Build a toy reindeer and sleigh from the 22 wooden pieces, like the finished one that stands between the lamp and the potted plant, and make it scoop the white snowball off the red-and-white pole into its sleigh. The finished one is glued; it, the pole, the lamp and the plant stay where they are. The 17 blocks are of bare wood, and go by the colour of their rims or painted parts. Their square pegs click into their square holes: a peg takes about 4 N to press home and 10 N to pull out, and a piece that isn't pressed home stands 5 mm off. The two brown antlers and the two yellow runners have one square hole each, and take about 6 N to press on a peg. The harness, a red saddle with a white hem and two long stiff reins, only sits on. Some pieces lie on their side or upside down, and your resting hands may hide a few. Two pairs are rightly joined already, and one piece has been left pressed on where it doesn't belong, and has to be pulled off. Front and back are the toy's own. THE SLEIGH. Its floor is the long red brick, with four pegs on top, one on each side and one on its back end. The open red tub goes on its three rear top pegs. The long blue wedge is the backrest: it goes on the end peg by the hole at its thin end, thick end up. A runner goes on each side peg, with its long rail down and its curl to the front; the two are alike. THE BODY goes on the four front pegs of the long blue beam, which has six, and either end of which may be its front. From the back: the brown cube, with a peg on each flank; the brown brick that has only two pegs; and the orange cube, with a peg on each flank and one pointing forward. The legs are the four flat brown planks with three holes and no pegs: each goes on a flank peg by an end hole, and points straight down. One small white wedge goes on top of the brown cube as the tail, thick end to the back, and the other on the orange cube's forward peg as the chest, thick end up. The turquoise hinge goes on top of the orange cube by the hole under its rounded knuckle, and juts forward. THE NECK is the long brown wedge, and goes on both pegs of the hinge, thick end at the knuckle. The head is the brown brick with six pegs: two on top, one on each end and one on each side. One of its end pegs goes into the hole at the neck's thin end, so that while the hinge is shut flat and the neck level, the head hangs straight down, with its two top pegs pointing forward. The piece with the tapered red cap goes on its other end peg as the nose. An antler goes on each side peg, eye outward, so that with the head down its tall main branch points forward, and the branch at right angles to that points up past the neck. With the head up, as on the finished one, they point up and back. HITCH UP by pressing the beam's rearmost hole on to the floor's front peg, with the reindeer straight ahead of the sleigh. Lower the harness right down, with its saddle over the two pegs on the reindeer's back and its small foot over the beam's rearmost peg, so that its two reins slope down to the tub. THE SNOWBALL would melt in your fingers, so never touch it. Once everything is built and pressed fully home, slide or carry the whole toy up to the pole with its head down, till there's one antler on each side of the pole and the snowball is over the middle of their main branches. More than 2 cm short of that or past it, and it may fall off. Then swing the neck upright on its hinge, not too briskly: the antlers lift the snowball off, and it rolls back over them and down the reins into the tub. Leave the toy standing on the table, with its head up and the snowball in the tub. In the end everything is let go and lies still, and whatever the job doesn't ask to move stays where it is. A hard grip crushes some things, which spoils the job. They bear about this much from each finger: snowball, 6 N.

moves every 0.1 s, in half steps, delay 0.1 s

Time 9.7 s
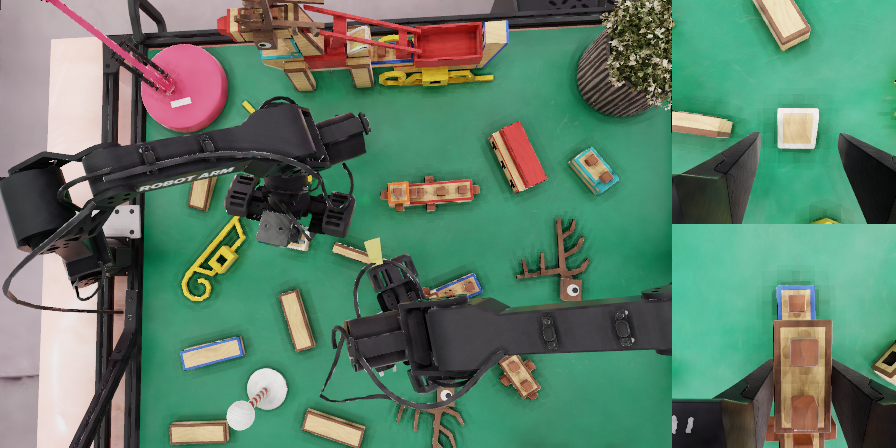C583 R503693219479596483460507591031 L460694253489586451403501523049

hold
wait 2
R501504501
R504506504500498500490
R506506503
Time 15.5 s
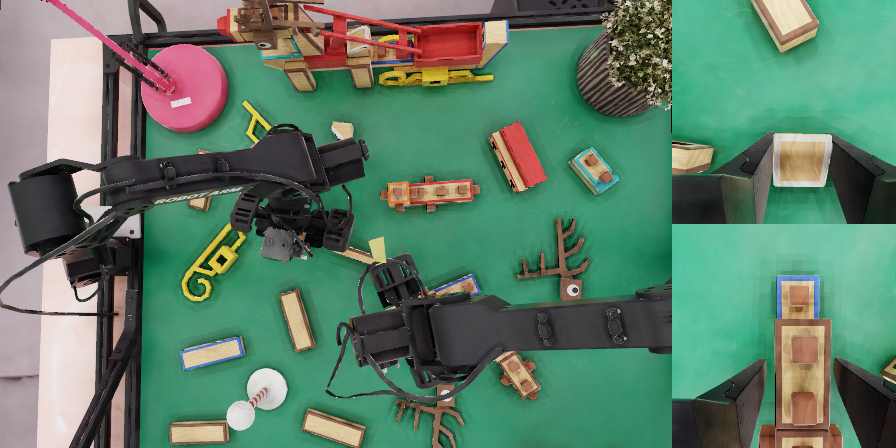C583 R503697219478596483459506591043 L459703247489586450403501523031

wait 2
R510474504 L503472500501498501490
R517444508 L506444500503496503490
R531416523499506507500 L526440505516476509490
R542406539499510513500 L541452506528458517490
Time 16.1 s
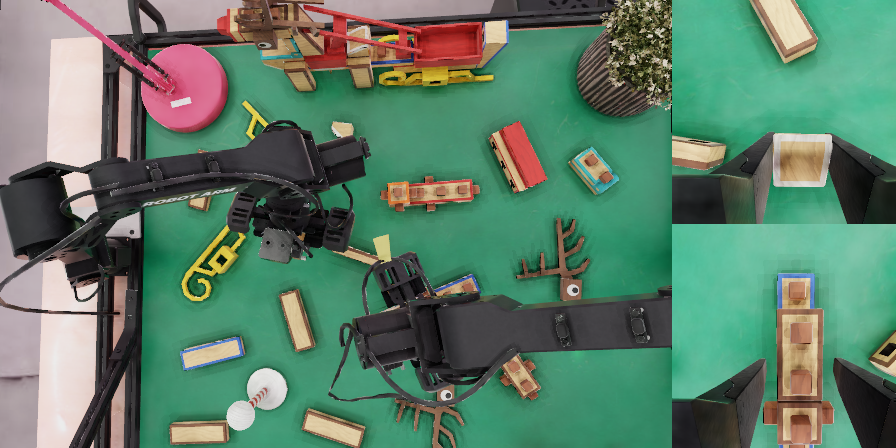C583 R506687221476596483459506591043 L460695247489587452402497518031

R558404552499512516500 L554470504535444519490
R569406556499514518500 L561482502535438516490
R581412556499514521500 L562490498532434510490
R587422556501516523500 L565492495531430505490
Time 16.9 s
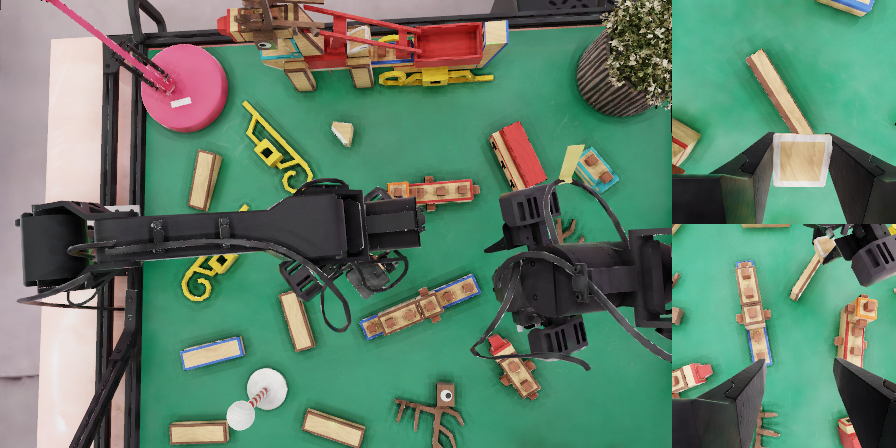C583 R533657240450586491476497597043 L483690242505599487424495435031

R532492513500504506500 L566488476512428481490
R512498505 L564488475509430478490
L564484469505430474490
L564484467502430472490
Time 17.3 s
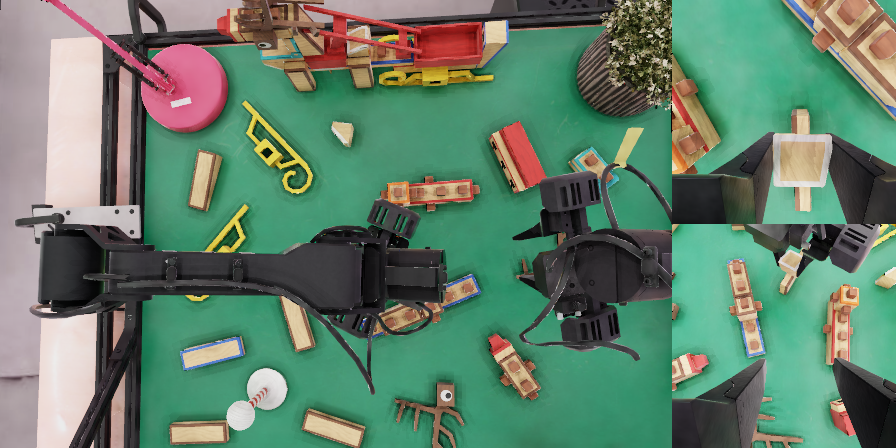C583 R538655243446584493480495598043 L499688235522597504470510405031

L561482464496432469490
L558484461492434468490
L548488463490442469490
L543492466490450472490
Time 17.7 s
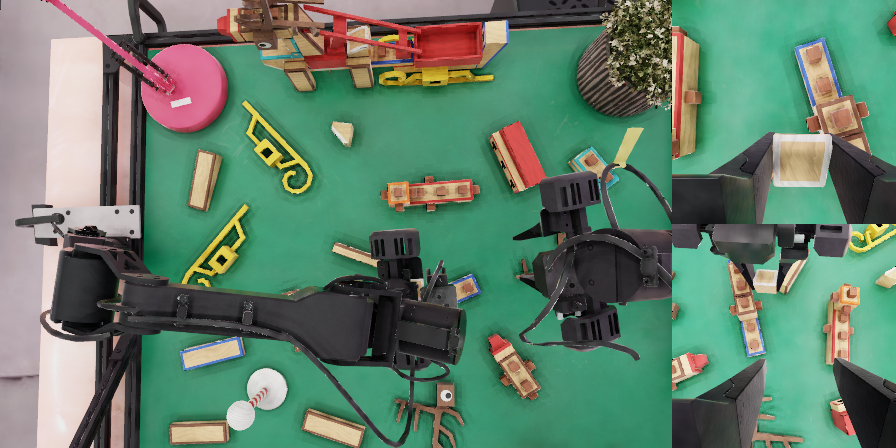C583 R538655243446584493480495598043 L511686227536592513512509401031

L530504473491462478490
L523512478491470483490
L511512488494486492490
L504504498
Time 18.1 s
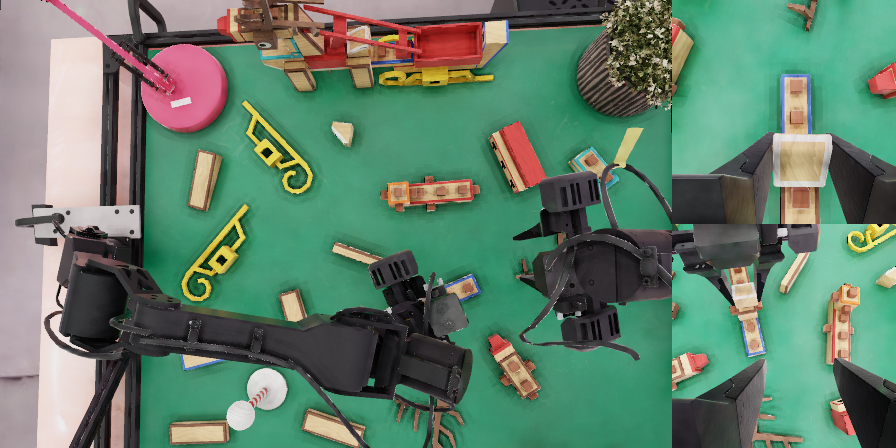C583 R538655242446584493480495598043 L517687222545587518537500407031

hold
hold
hold
hold
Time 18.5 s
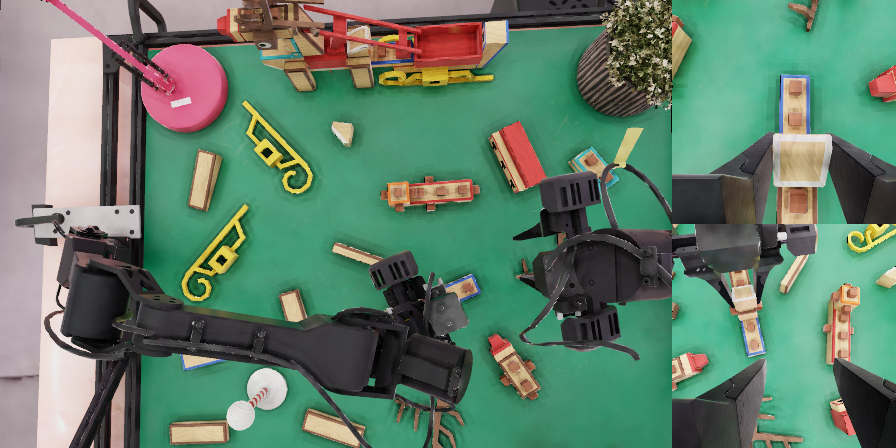C583 R538655242446584493480495598043 L517687222545587518537500407031

L500498497
L497500494500498500490
L498500496
hold
L499504501
L500506500
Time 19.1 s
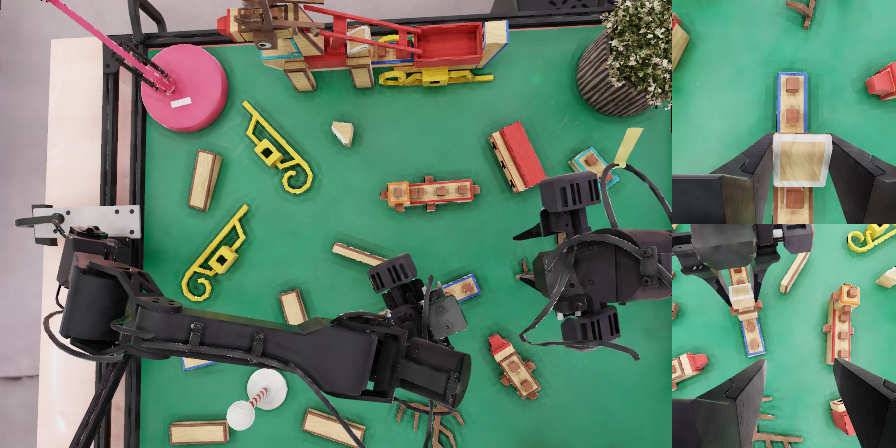C583 R538655242446584493480495598043 L517687221545587518538500407031

L500506500
L501504501
L501506501
L501508501
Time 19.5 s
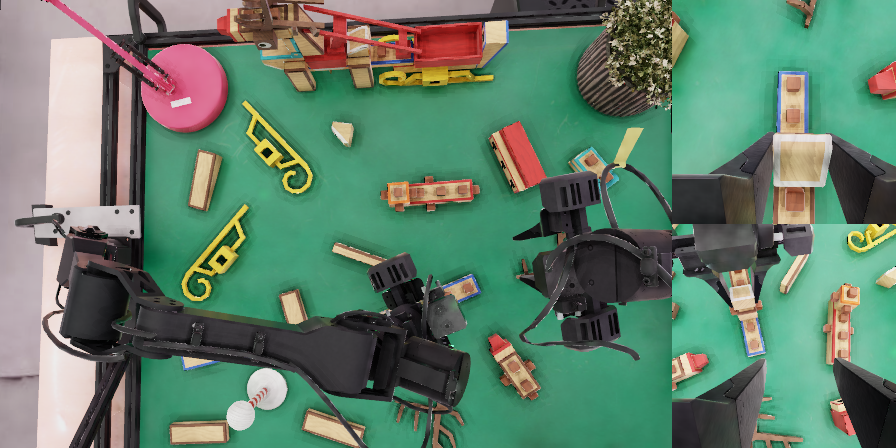C583 R538655242446584493480495598043 L517688221546587518538500407031

L500508500
L500510500
L499512499
L497510500
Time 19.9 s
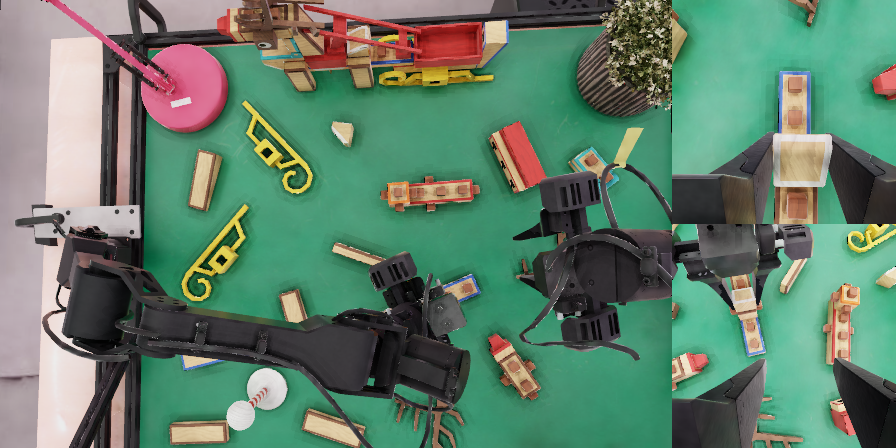C583 R538655242446584493480495598043 L517690222546587518538500407031

L499510501
L499512501
L499512499503500503490
L497514497
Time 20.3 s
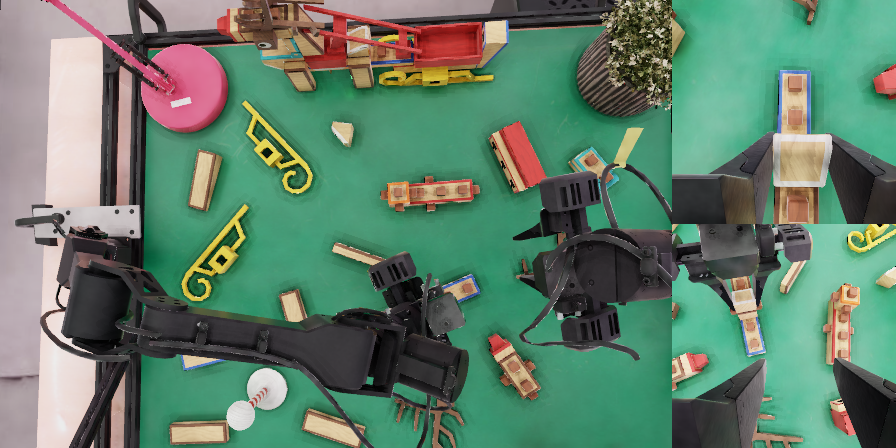C583 R538655242446584493480495598043 L517691222546587519538500407031

L497512500
L496514502500500503490
L494516500
L494516500499502504490
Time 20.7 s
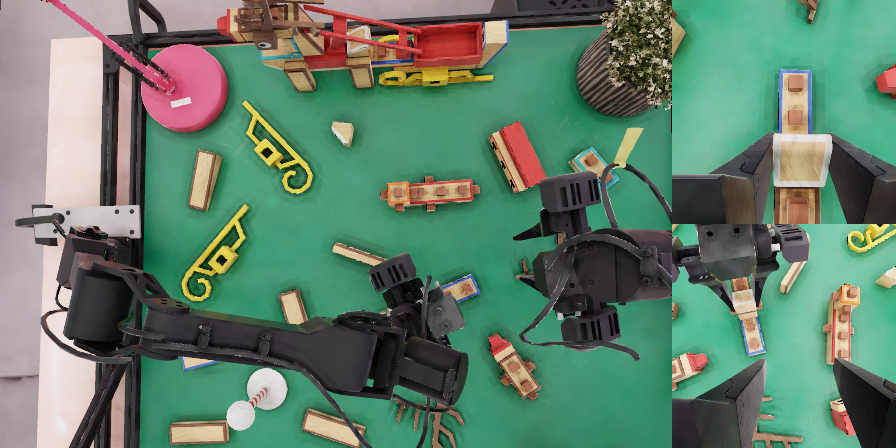C583 R538655242446584493480495598043 L517691222546586520538501408031

L500500500500500500490
hold
L499504499
L499506499
L500500500
L504492501499500499490
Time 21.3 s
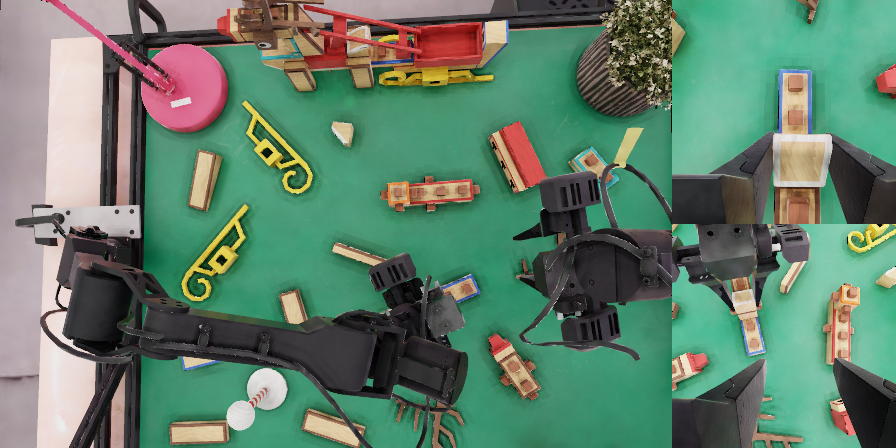C583 R538655242446584493480495598043 L517691222546586520538501407031

L503494500
L500496500
hold
L501496501
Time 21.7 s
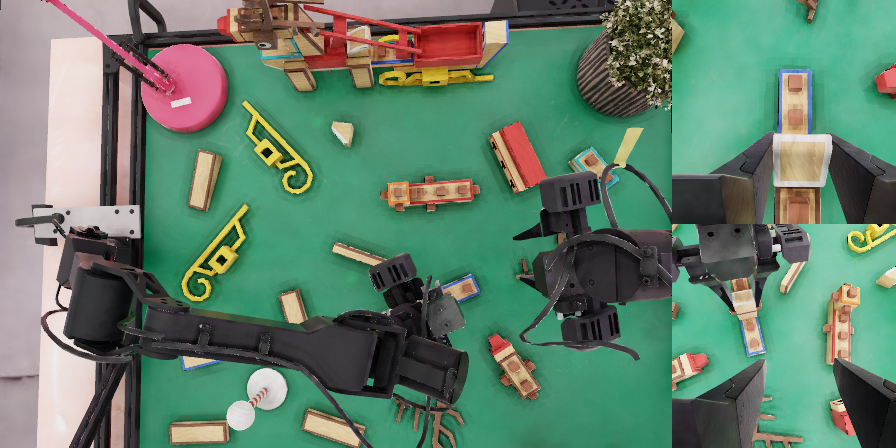C583 R538655242446584493480495598043 L517691222546587519538500407031

hold
hold
L501498499500500500514
L501498499500500500514
L501500501500500500511
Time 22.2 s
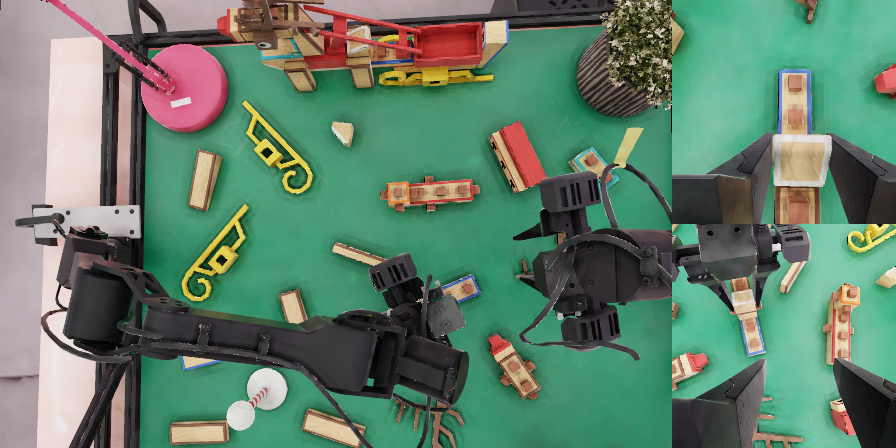C583 R538655242446584493480495598043 L517691221546587519538500407037

hold
hold
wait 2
R486498506493512496500
R475496509485524489500
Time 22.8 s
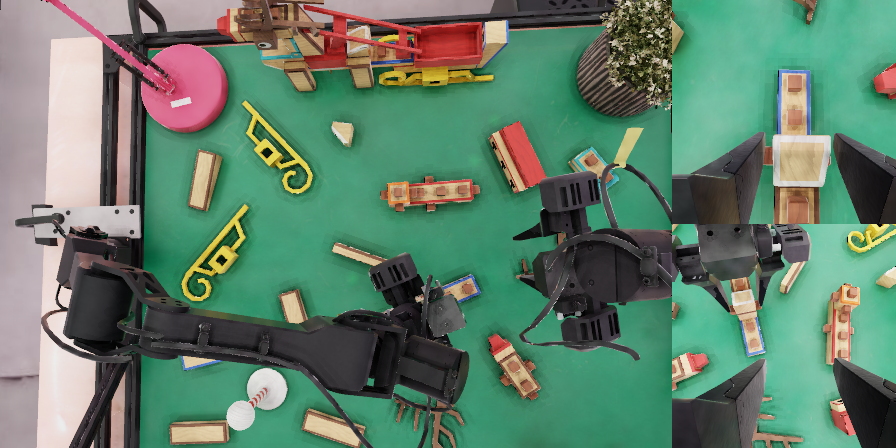C583 R538655243446584493480496598043 L517691221546587519538500407043

R459498514475538483500
R451502517472546480500
R446510523469554477528
R443514526471556476528
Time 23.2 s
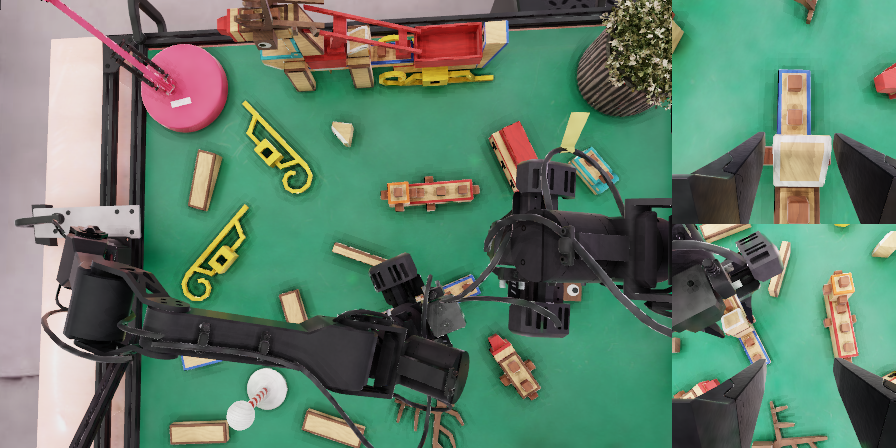C583 R528656247456590493513514598054 L517691221546587519538500407043

R443522529471558476517
R445526530472560474500
R447536530475560474500
R447540533476562475500
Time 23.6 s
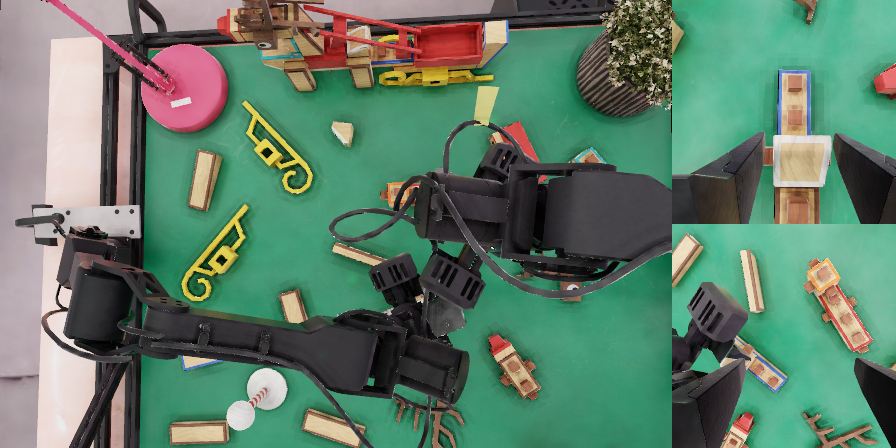C583 R518661252468594492550524583071 L517691221546587519538500407043

R452548534479562475500
R455550534479562475500
R462556535482562475500
R466558537484562477500
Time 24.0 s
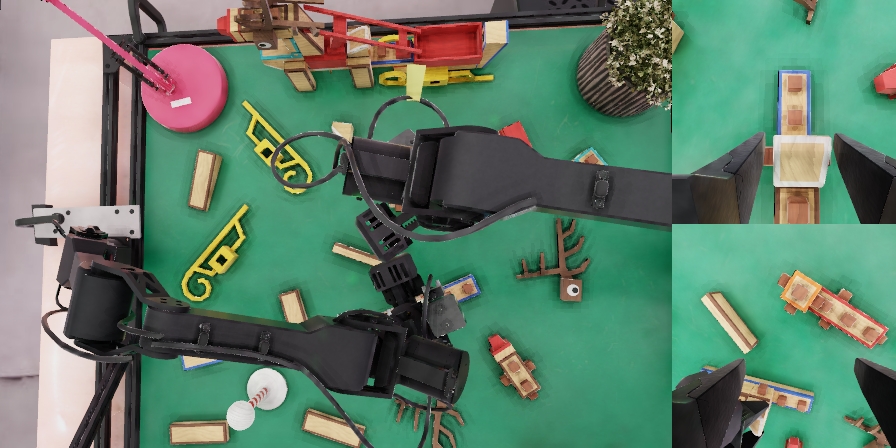C583 R509671259481598490583521551071 L517691221546587519538500407043

R473554532487556479500 L490478493
R478548529489550482500 L477454490
R482536522492538488500 L473436488
R485526516497532492500 L476428488
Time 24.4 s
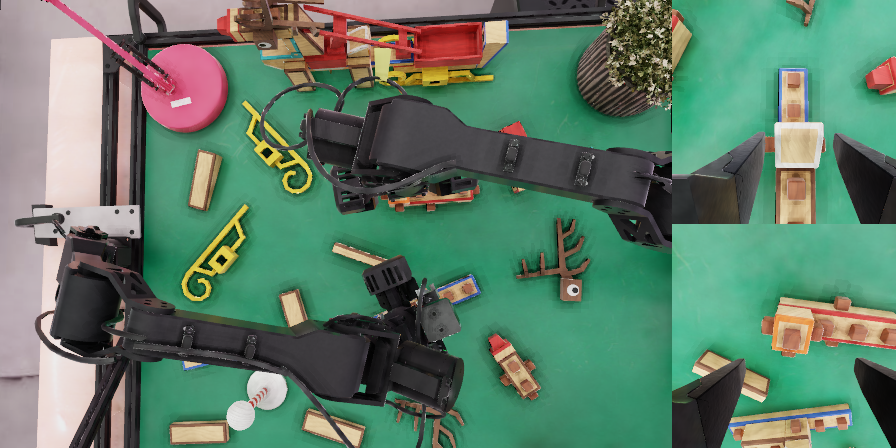C583 R504682266491599487598511515071 L515685220546587519537500407043

R490510507498516496500 L478436491
R497502503 L481446494
L489472498
L497490500
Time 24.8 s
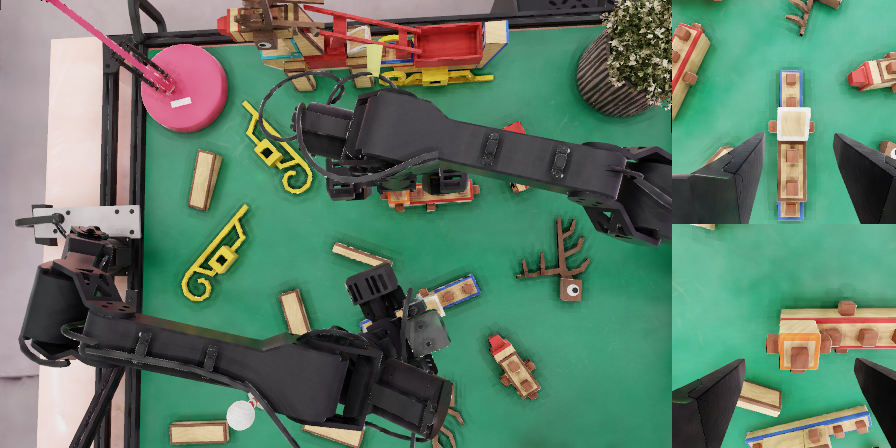C583 R503684267493599487600508505071 L511674219546587519537500407043

hold
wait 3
R500514497
R498528496
R498536496
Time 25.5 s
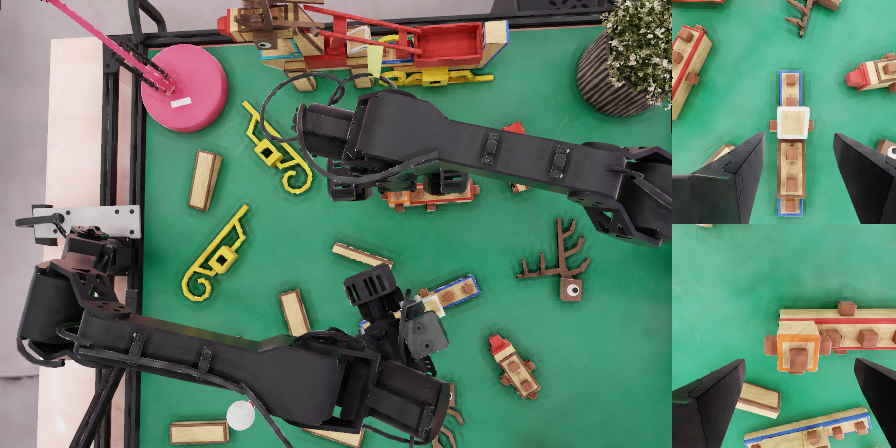C583 R503686267493599487600508505071 L511673218546587519537500407043

R500534494
R501528496
R501522496
R500510497
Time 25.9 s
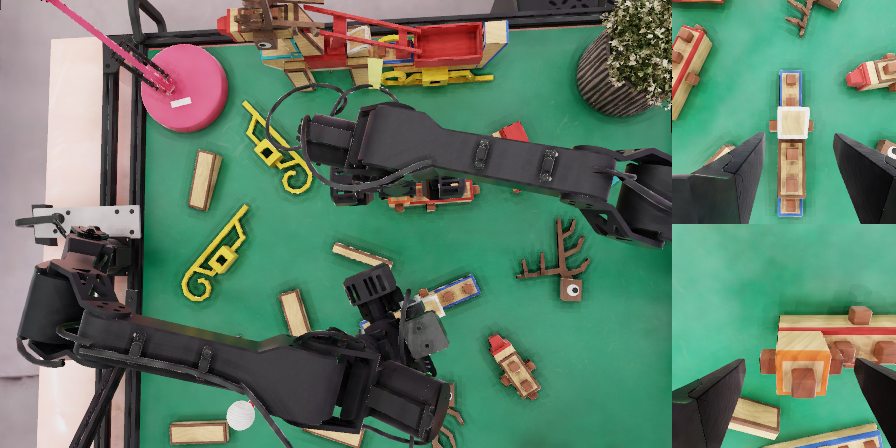C583 R503692266493599487600508505071 L511673218546587519537500407043

R499504499
R499502499499502501468
R501500499500502500468
R503502500500500500479
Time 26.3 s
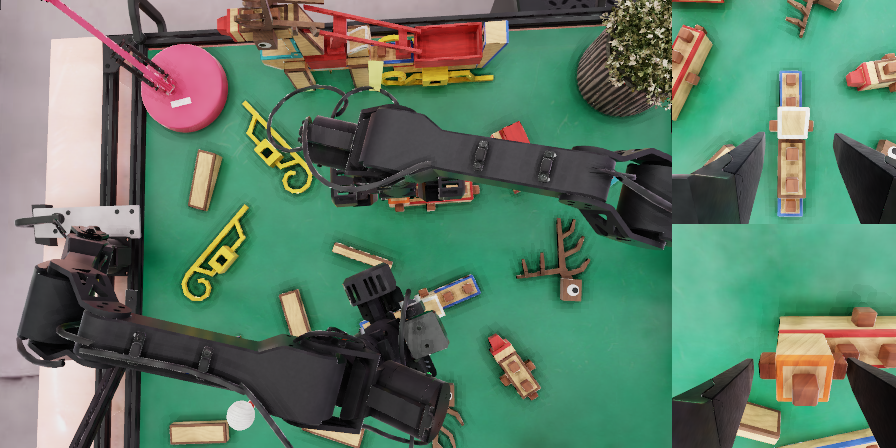C583 R503693266493599487600508505056 L511673219546587519537500407043

R500500500500500500486
R500498500500500500486
R500500500500500500486
hold
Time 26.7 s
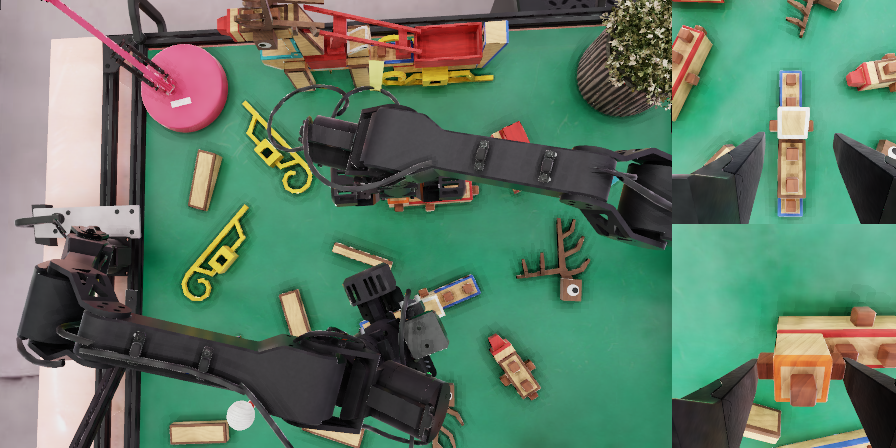C583 R503693266493599487600508504053 L511673219546587519537500407043

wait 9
R497476497499500501490 L487476493500496497500
R494454495499500504490 L473456485500492497500
R471440476489496520490 L455430480500488494500
R452436455480492536490 L444418478500486492500
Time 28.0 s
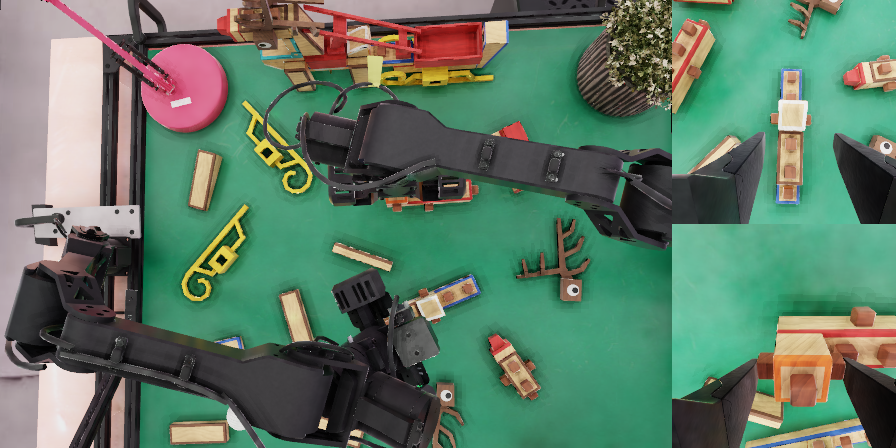C583 R502688265490598485599511504053 L507667217547586521541500409043

R438428440475488548490 L433408481500482489500
R440422436474486552490 L427404484499482486500
R448416433474482552490 L420406492499482486500
R455412431474478552490 L421408497498482485500
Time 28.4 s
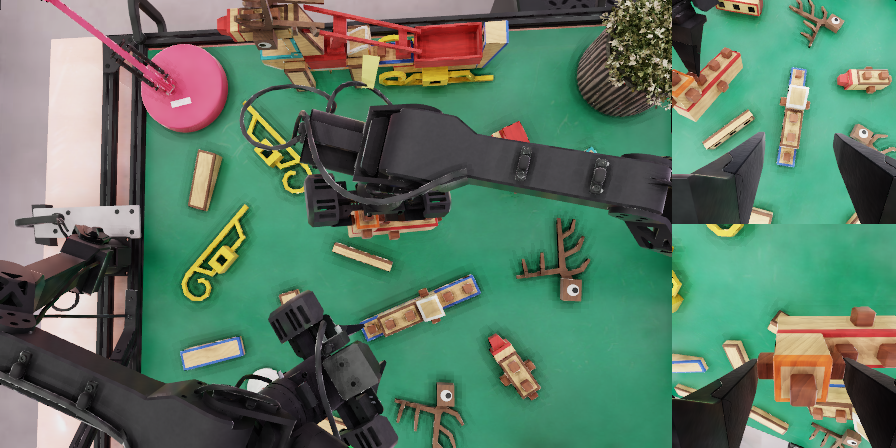C583 R490674254462587467590542507053 L494649213551582526551496414043

R466406433475476550490 L428424504497484486500
R476404432476474549490 L435436508498486487500
R491406434479474549490 L450456513498488490500
R499404436481472547490 L462472517498490490500
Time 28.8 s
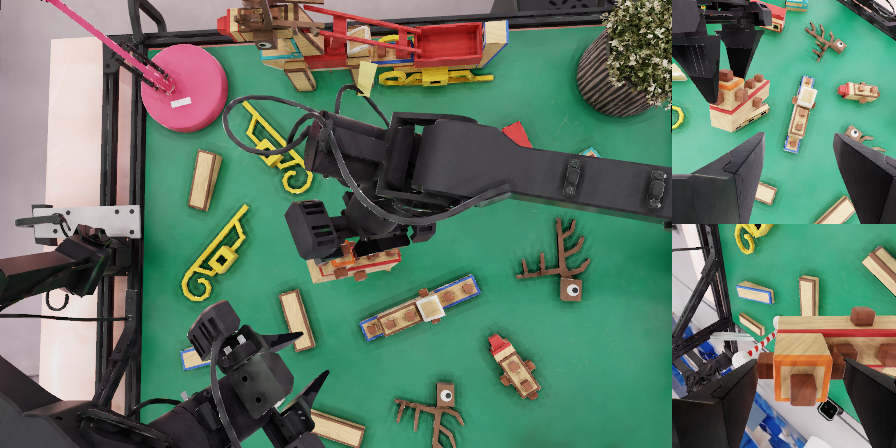C583 R484656241443562446569572509053 L481634214555578531559490420043

R509416446484474540490 L481488512498494493500
R514426453486476536490 L493496504
R516444463490480529490
R516454468492482523490
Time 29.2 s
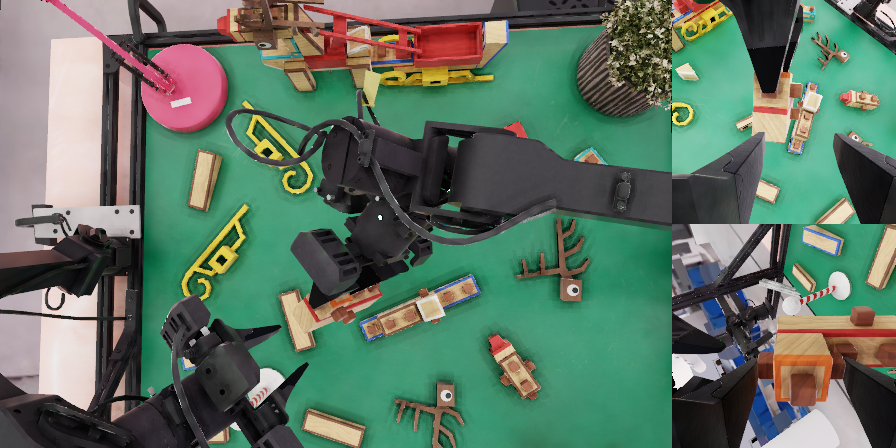C583 R485640231439538431545589509053 L477632216557576533562487422043

R509474484496492513490
R503490494
hold
hold
